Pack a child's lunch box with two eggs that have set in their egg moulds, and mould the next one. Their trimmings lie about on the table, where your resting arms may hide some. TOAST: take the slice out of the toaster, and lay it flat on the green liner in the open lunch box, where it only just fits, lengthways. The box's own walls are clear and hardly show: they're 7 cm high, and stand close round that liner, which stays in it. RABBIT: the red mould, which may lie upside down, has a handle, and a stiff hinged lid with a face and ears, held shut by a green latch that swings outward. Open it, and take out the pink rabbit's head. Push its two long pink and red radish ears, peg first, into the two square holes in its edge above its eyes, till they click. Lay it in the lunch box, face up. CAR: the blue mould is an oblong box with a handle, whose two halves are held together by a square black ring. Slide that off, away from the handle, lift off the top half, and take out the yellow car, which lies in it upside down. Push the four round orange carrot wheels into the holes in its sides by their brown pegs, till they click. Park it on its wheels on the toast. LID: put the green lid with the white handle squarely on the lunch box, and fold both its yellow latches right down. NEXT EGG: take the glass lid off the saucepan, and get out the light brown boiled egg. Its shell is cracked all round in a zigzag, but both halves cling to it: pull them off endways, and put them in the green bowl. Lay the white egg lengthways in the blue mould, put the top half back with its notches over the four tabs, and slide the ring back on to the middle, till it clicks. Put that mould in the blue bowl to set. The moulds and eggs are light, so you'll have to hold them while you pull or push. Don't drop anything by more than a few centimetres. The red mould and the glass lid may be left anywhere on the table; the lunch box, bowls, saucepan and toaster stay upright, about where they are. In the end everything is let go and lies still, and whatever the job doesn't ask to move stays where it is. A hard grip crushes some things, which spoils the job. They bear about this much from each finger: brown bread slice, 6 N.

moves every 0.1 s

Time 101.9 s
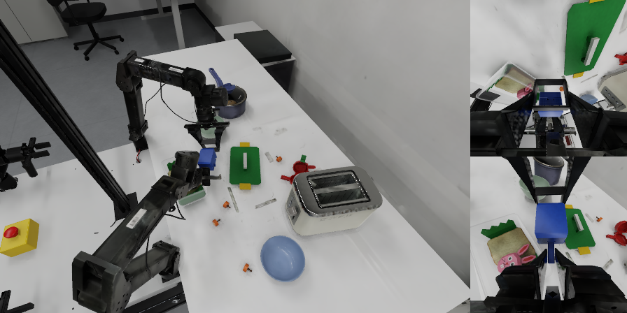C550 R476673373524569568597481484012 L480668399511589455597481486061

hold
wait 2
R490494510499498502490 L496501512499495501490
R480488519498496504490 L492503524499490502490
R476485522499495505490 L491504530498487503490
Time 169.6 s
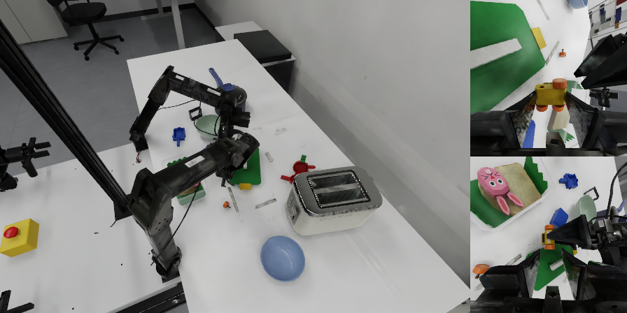C550 R492673385478577559523445580038 L489685392486565426461427444054

R497484493516503506500 L497489499496500494490
R496482496519503505500 L495478497492500488490
R495479497518503505500 L494465495489500484490
R496478497517504504500 L495460494488500483490
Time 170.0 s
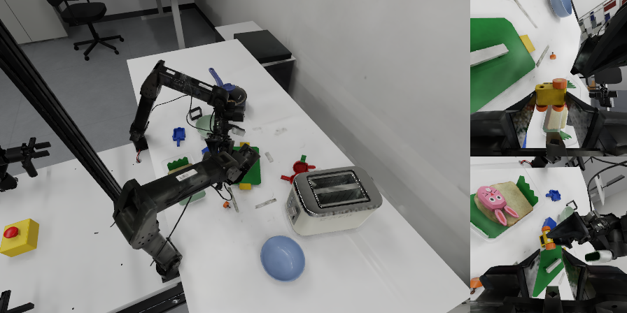C550 R489667383474561575530431566038 L486677391494560420452428450054

R497483497513503504500 L495466495491500487490
R497483497512503503500 L495466495492500488490
R496482497513503504500 L494464495492500489490
R496481496513504504500 L493461495491500489490
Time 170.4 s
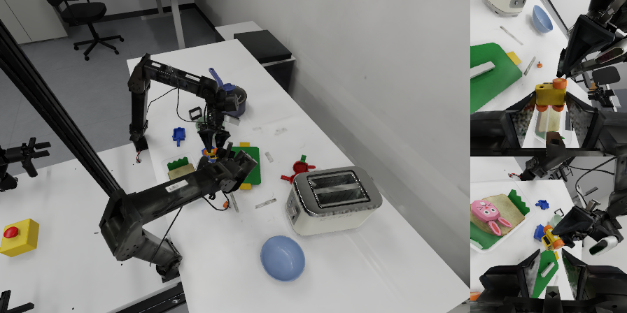C550 R487661382473546585535423553038 L484664389502552415442431457054

R496480496513504504500 L492460494491500489490
R496479496513504504500 L492461494491499489490
R496479496513504504500 L492461494492499488490
R495475495516504505500 L491456494490500486490
